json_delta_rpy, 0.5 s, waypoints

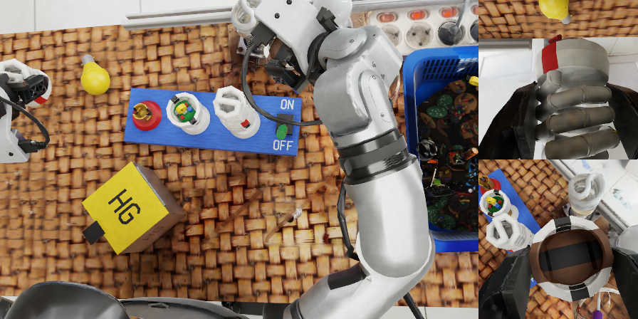R 382 -141 240, 38 51 -77, 78 -62 -2, 58. L 352 242 220, 56 5 -83, -5 100 3, 52. Camera 145 -202 853, 15 19 -97, 4 -98 -18

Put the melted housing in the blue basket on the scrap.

{"right": {"position": {"x": -13.6, "y": -167.7, "z": -31.0}, "rotation": {"roll": -4.9, "pitch": 1.3, "yaw": -21.1}, "grip": 0.57}, "left": {"position": {"x": -0.1, "y": 0.1, "z": 0.1}, "grip": 0.51}}
